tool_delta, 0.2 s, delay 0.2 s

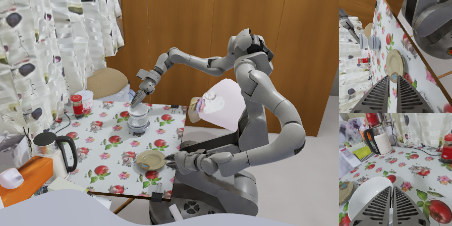R -213 1116 1708, -57 54 -62, -57 28 77, 5. L -8 1151 1270, -57 54 62, 36 84 -40, 20. Camera 1251, 0 56 83, 100 0 0

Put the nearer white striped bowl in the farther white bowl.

R475509523500500500495 L500500500500500500501
